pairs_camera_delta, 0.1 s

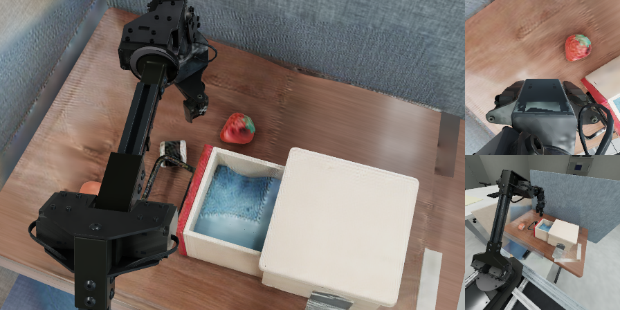R -68 -78 790, 0 43 90, 61 72 -34, 56. Camera 767, 0 -42 -91

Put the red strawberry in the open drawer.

position x=+24 y=+4 z=-2 rotation rx=+0.0 ry=+2.8 rz=+6.0
